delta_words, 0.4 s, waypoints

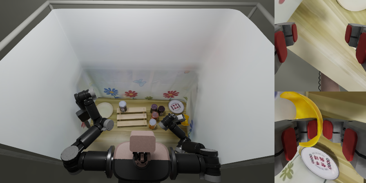R 440 1254 496, 44 86 25, -88 47 -9, 14. L -390 1114 431, 0 100 -1, 78 1 62, 106. Camera 1314, 0 82 57, 100 0 0

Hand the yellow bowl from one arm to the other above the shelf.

R left 73 up 66 away 24 ccw 22 open 1 L right 0
